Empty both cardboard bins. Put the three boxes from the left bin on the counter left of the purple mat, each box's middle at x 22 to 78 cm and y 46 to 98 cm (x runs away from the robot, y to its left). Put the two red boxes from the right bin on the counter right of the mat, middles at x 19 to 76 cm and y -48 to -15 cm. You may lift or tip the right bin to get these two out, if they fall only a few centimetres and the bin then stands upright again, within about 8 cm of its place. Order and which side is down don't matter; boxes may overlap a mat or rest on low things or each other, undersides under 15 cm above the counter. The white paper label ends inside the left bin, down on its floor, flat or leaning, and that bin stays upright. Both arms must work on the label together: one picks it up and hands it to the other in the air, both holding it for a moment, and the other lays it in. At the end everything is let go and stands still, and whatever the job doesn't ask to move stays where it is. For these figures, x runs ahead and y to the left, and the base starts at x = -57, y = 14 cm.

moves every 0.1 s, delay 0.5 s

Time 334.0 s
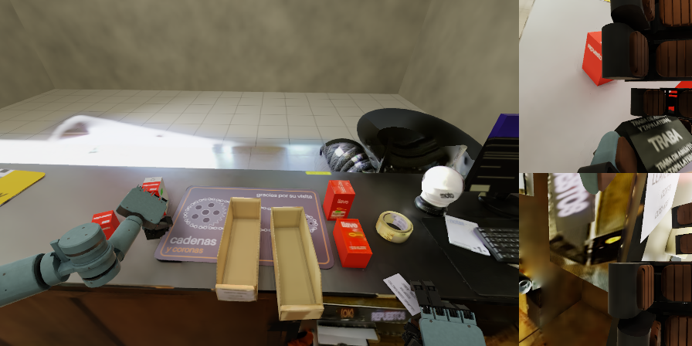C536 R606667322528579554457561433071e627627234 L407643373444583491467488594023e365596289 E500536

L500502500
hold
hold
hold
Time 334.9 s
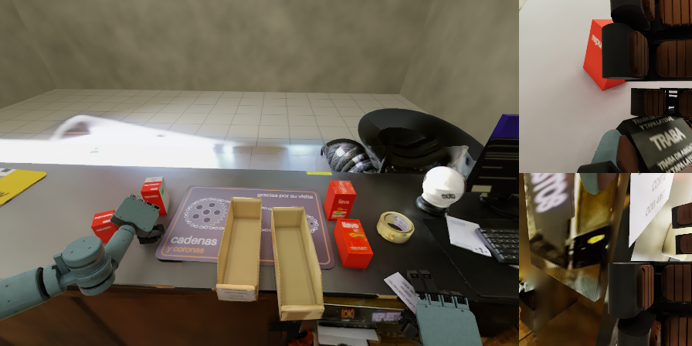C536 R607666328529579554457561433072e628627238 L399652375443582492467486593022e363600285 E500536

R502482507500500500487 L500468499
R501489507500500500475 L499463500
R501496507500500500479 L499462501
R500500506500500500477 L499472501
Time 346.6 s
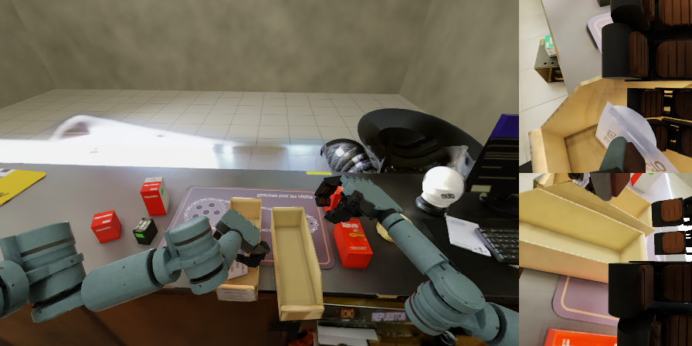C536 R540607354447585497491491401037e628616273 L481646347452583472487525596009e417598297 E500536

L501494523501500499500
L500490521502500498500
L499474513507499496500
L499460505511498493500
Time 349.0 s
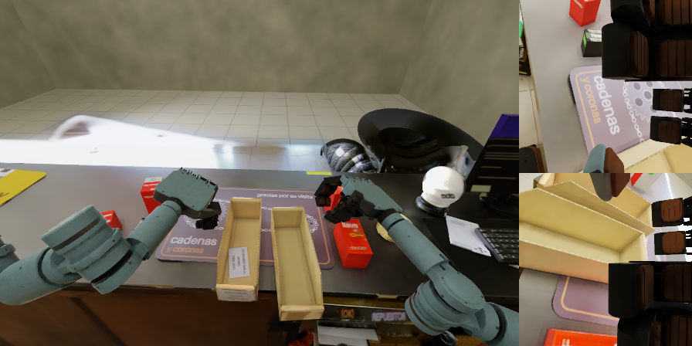C536 R540607354447585497491491401037e628616273 L459614355470595499485497599041e390596299 E500536

hold
hold
hold
hold
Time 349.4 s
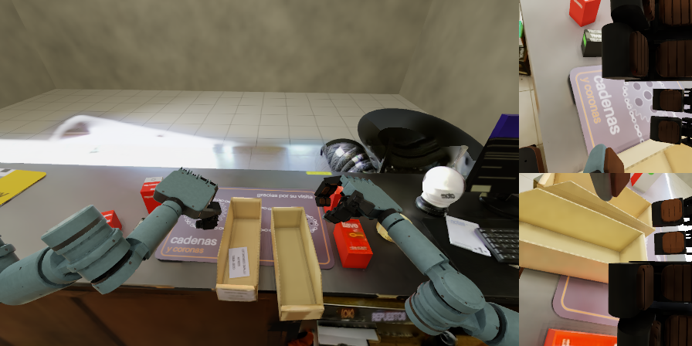C536 R540607354447585497491491401037e628616273 L459614355470595499485497599041e390596299 E500536

hold
hold
hold
hold
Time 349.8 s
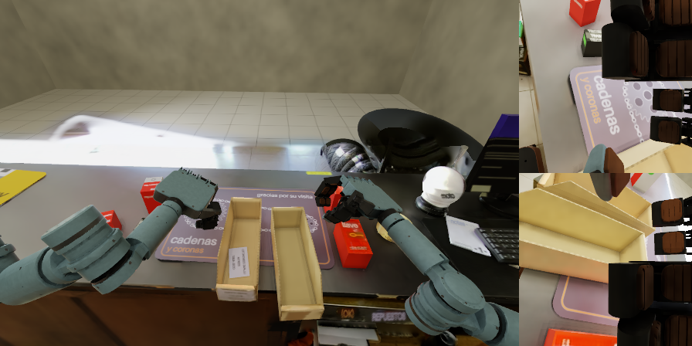C536 R540607354447585497491491401037e628616273 L459614355470595499485497599041e390596299 E500536

done
